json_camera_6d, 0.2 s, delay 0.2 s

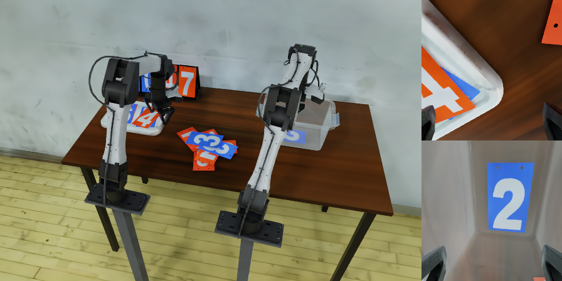R 321 -135 1308, 6 62 78, -22 77 -59, 86. L -212 -102 1391, -8 76 64, 61 55 -57, 97. Camera 943, 0 -74 -68
{"right": {"position": [0.321, -0.135, 1.308], "rotation": [0.973, 0.136, -0.187, -0.222, 0.775, -0.592], "gripper": 0.086}, "left": {"position": [-0.212, -0.102, 1.391], "rotation": [0.786, -0.350, 0.510, 0.614, 0.547, -0.569], "gripper": 0.097}}

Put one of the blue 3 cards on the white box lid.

{"right": {"position": [0.320, -0.158, 1.284], "rotation": [0.972, 0.128, -0.198, -0.215, 0.821, -0.528], "gripper": 0.086}, "left": {"position": [-0.149, -0.087, 1.371], "rotation": [0.942, -0.189, 0.277, 0.332, 0.637, -0.696], "gripper": 0.097}}
